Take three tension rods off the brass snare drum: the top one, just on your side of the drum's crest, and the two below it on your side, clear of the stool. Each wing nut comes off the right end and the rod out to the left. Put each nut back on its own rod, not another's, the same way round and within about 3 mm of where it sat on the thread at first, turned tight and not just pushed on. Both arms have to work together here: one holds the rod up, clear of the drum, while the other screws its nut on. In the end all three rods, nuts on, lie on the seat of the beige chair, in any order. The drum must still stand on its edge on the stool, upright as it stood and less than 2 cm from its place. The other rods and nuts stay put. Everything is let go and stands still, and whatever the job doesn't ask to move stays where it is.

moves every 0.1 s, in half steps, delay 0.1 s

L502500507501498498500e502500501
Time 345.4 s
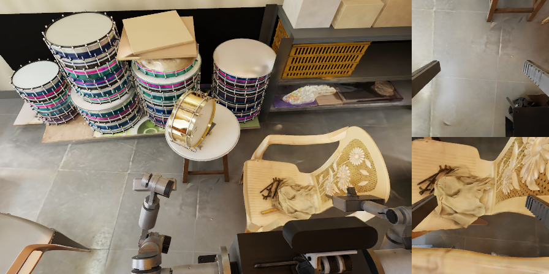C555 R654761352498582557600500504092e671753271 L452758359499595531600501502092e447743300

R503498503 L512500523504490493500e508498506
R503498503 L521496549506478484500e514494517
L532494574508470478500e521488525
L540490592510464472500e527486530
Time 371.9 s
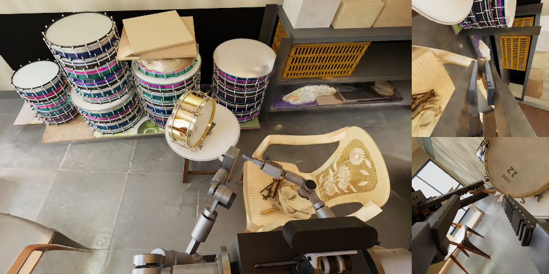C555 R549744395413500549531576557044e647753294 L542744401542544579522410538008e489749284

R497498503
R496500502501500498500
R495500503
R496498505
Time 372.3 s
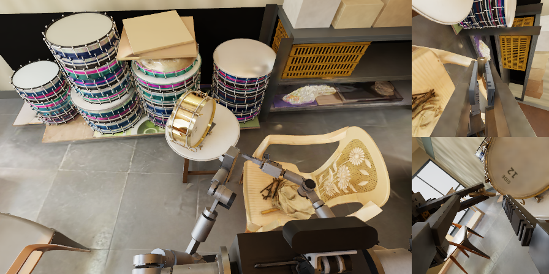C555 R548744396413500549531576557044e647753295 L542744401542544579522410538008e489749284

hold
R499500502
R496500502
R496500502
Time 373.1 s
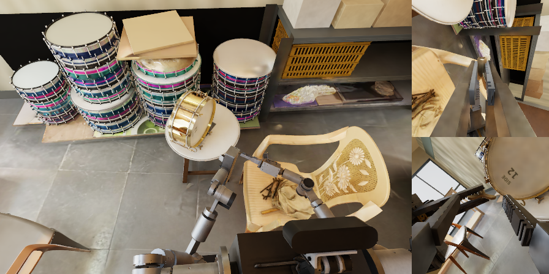C555 R547744397413500549532576557044e645752296 L542744401542544579522410538008e489749284

hold
R496498502
R496500502
R496500502
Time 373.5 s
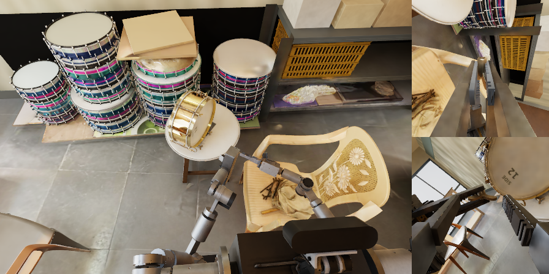C555 R546744397413500549532576557044e645752296 L542744401542544579522410538008e489749284

R495500503
R495498503
R496498502
R497500503
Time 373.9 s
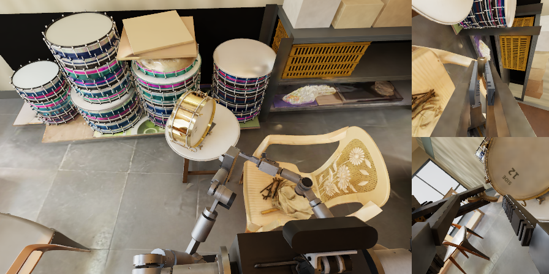C555 R545744398413500549532576557044e644752297 L542744401542544579522410538008e489749284

hold
R496500502
R495500503
R495500503
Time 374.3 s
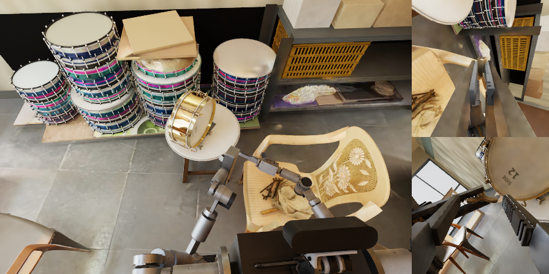C555 R544744398413500549532576557044e644752297 L542744401542544579522410538008e489749284

R496500502
R496500502
R496498502
R495498503
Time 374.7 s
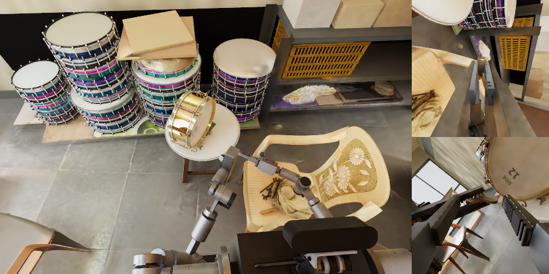C555 R544744398413500549532576557044e643752297 L542744401541544580522410538008e489749284

R497500503
R500500500
hold
hold
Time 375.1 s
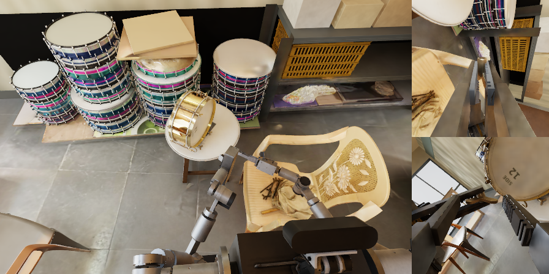C555 R543744399413500549531576557044e643751298 L541744401541544580522410538008e489749284

hold
R500500503504500498500
R502498504507500495500
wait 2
R500500500500500500460
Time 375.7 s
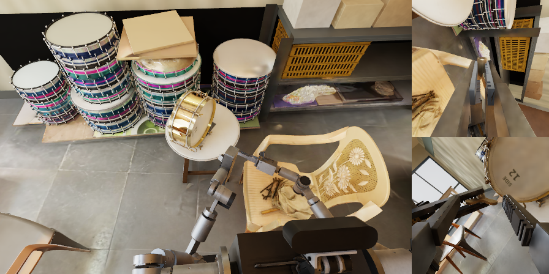C555 R543743399413500548533573559044e643751298 L541744401541544580522410539008e489749284

R500500500500500500460
R502502501500500500466
R500500500500500500470
R500500500500500500470
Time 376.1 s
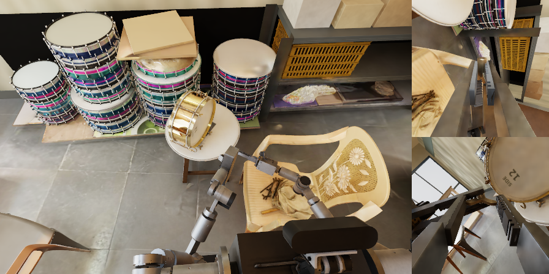C555 R543743399412500548533573560031e643751298 L541744401541544580522410539008e489749284

R500500500500500500470
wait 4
L500500500500498500514
L500500500500498500514
L500500500498500499509
hold
hold
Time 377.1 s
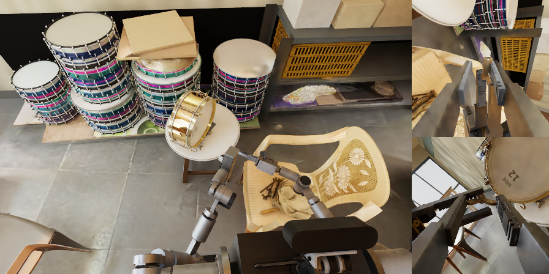C555 R543743399413500549533574559031e643751298 L541745401540545580521411540021e489749284

hold
L488484480
L475466461
L484478476
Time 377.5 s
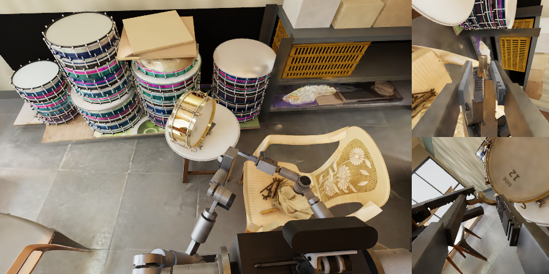C555 R543743399413500549533573559031e643751298 L540741398541545580521410539021e489749283

L497496495
hold
hold
hold
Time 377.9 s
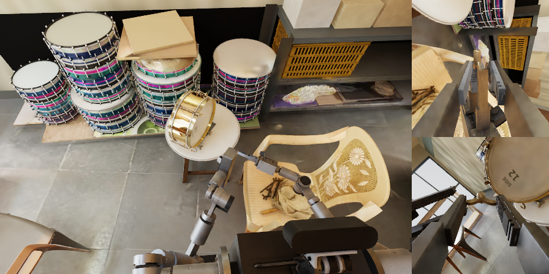C555 R543743399413500549533573559031e643751298 L539739396542544580521410539021e489750283

L482506511500498503500e496500505
L442518540501492511500e486498520
L391532573499482520500e473494538
L345534594498476524500e466488552
L315528598496474523500e462484557
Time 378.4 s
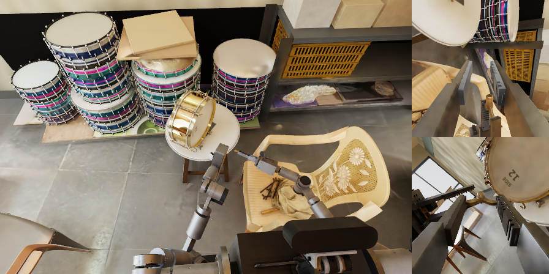C555 R543743399413500549533573559031e643751298 L522745407529549582527413542021e485749288

L306518590496472520500e462480557
L317508573497474516500e466478552
L351500552497478510500e472480542
L409496530499486504500e482486527
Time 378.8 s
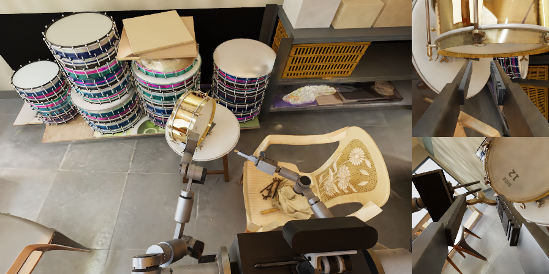C555 R543743399413500549533573559031e643751298 L484749424506554584529419550021e478745298

L467496511e494494510
L493500502
hold
hold
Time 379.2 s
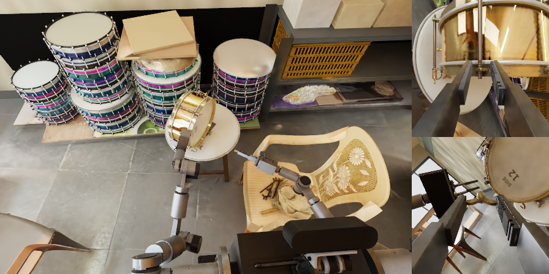C555 R543743399413500549533573559031e643751298 L476748426502554584528419551021e476744301

hold
L500504506
L500508513
L498510514
L500508513
L499508510
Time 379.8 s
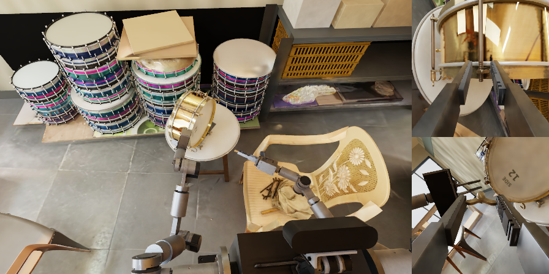C555 R543743399413500549533573559031e643751298 L476750428502554584529419551021e476743302

L499506510
L499506510
L498504509
L499504507
